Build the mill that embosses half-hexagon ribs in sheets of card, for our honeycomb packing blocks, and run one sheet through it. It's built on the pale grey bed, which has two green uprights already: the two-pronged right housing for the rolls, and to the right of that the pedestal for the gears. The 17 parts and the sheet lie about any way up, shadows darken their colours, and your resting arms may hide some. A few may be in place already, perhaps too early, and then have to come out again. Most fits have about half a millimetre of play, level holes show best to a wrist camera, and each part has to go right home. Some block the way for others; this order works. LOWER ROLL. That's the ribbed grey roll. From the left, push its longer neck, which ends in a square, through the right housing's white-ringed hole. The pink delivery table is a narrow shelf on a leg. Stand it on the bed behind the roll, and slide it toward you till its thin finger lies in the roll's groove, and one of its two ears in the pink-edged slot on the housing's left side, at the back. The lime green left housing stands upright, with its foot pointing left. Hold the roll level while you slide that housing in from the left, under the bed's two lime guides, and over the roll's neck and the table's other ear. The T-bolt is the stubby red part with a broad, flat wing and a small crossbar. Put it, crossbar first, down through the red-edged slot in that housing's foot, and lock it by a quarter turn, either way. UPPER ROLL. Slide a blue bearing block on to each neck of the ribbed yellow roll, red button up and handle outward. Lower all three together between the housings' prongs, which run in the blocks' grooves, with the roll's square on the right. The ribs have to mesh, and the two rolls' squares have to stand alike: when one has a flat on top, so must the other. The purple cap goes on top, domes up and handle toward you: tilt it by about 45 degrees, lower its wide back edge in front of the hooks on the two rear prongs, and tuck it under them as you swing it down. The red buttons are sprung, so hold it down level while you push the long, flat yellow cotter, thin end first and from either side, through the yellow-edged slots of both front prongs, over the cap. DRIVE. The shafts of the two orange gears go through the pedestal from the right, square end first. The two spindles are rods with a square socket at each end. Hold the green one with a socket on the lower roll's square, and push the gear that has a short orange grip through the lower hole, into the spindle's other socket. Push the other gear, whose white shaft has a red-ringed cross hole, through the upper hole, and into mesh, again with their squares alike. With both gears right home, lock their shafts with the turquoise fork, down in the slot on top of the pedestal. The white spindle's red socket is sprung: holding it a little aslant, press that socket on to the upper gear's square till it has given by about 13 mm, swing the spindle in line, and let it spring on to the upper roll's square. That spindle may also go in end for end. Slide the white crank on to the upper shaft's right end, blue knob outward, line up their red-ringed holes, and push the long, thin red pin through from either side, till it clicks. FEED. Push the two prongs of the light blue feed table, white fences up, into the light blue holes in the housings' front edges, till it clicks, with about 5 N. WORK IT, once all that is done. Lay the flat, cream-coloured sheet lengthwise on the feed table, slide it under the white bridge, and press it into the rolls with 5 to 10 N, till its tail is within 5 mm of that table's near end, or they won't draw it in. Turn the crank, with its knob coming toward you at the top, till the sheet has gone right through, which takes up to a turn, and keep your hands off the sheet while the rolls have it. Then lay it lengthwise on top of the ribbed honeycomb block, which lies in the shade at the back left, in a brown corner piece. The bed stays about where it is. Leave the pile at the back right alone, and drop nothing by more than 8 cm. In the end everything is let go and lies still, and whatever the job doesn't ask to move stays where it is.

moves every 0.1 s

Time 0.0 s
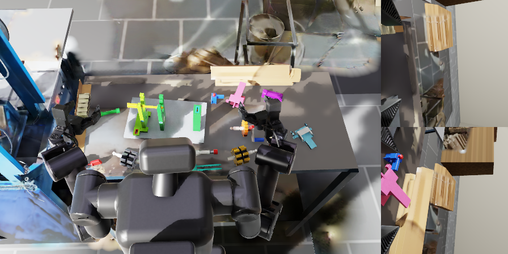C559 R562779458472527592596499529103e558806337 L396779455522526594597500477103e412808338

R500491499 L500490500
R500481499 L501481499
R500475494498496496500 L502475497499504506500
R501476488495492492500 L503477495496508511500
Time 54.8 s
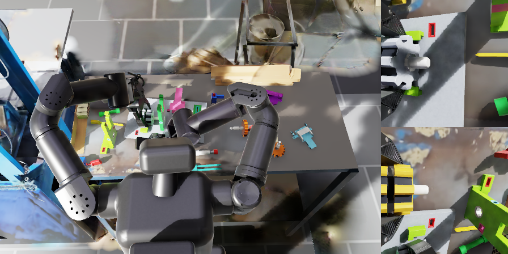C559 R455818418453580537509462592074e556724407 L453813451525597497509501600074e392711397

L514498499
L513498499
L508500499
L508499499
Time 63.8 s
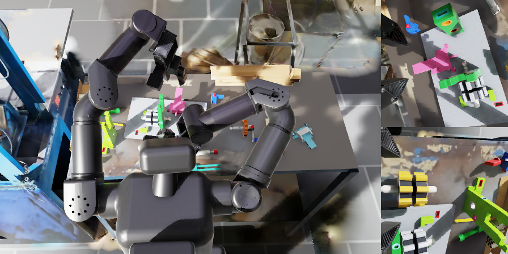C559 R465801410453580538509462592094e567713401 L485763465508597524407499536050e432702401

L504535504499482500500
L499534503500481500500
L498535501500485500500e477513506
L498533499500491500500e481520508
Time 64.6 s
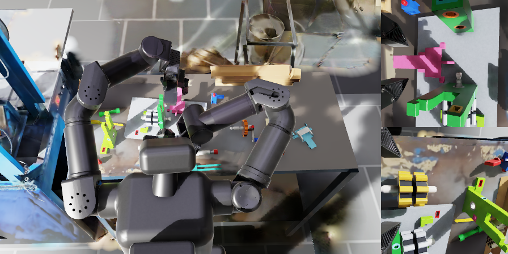C559 R465801410453580538509462592094e567713401 L485784467502597525400500509050e422709404

L501515500e496516505
L501513500e496517505
L503511498
L502509500
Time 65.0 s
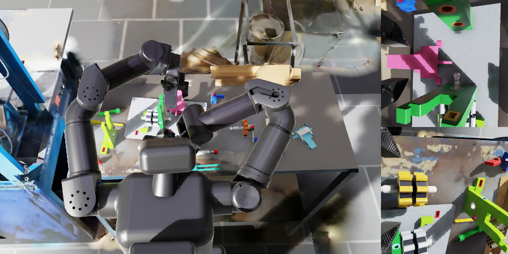C559 R465801410453580538509462592094e567713401 L485789467502597525400499509050e421714406

L502507501
L502508502
L502508502e500512503
L501506501e499510503
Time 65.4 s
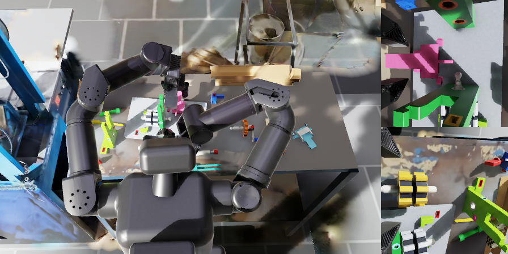C559 R465801410453580538509462592094e567713401 L485791468501597525400499509050e421716406

L502504498
hold
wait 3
L501504501
L501507502501500500500
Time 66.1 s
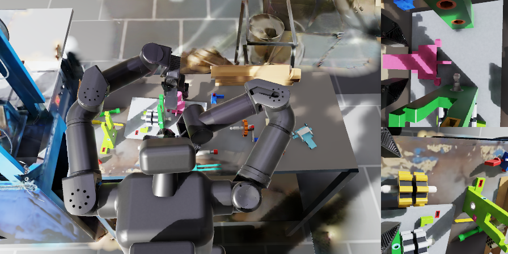C559 R465801410453580538509462592094e567713401 L485792468502597525400500509050e421717406

L502512503
L502514502
L501511501
L501509501e500512502
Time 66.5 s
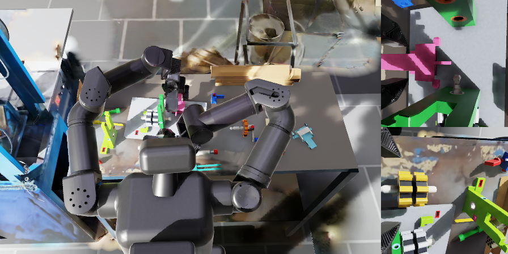C559 R465801410453580538509462592094e567713401 L486796470502597526400499509050e421719407

L501508502e500513502
L502510500
L500508501
L501508501
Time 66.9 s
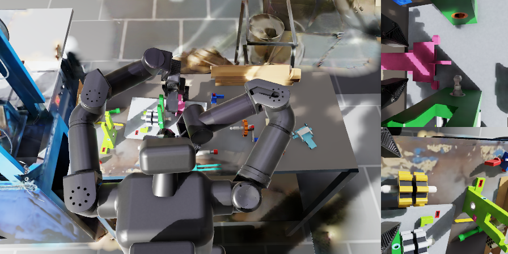C559 R465801410453580538509462592094e567713401 L486799470502597526400500508050e421723408

L502508501
L502507501
L501504500500501500465
L501502499500501500465e499506501
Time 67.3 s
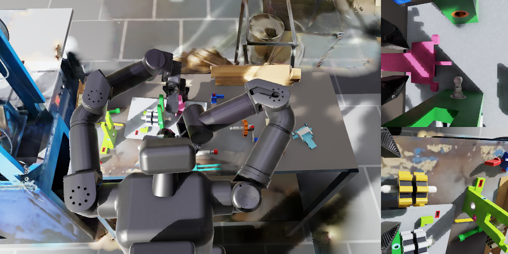C559 R465801410453580538509462592094e567713401 L486801471502597526400500509036e422724408

L501501499500500500474e499506501
L501501499500500500487
L500501499500500500486
L500500499500500500486
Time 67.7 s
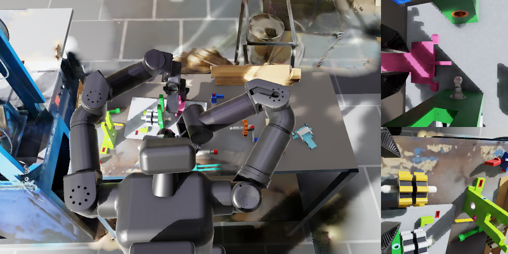C559 R465801410453580538509462592094e567713401 L486801471502596526400500509030e422725408

hold
hold
hold
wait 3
L500492500
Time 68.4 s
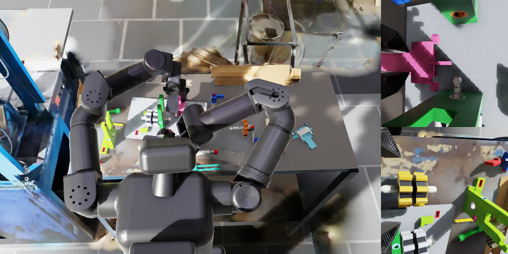C559 R465801410453580538509462592094e567713401 L486801470502597526400500509030e421724408

L500483500
L501463502
L501447504
L502440505
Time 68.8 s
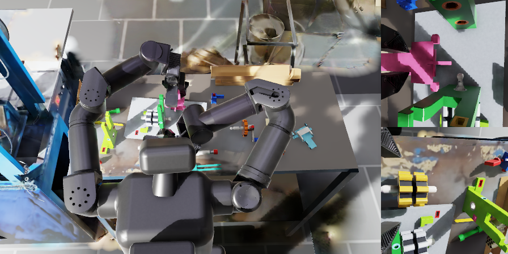C559 R465801410453580538509462592094e567713401 L486788470501597524400499509030e422720407

L502440504e509484497
L494444507e509487497
L489450509
L477468515
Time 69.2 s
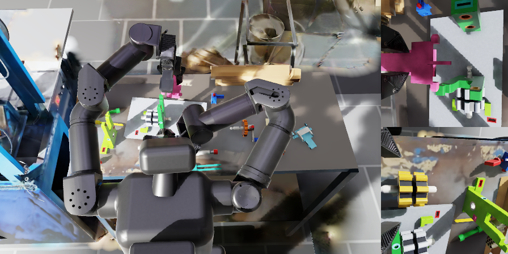C559 R465801410453580538509462592094e567713401 L481769472502597525400499510030e424715406

L472482518
L470492517
L470502517
L471511516
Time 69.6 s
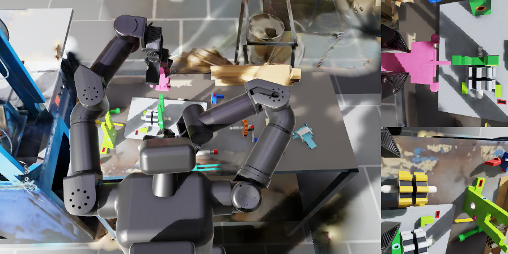C559 R465801410453580538509462592094e567713401 L469767479502596526400499509030e425715406

L474514514
L483522510e505510502
L492530506e493513503
L495533502499501499490e489514503
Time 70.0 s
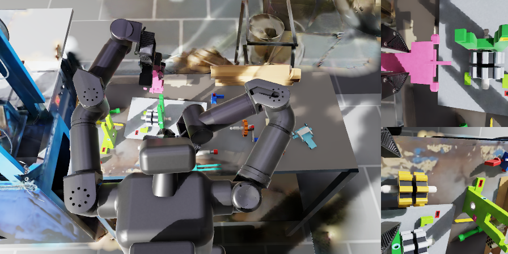C559 R465801410453580538509462592094e567713401 L463778483501596526400499509030e423719407

L497534501
L499533500
L501529498
L500518499
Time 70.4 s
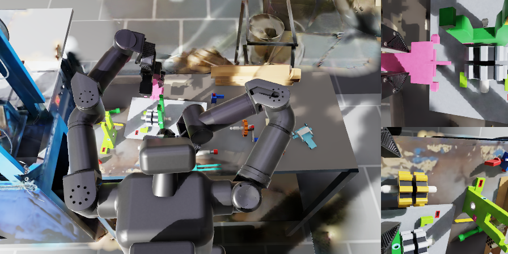C559 R465801410453580538509462592094e567713401 L462790482502597526400499510030e419725408

L500514499
L500512499
L500513498
L501510499
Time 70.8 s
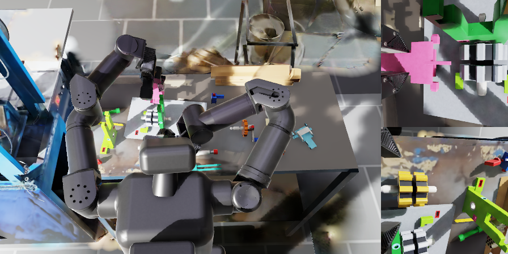C559 R465801410453580538509462592094e567713401 L462796482502597525400499510030e416727408

L501508499
L501505500
L500504500
L500504500
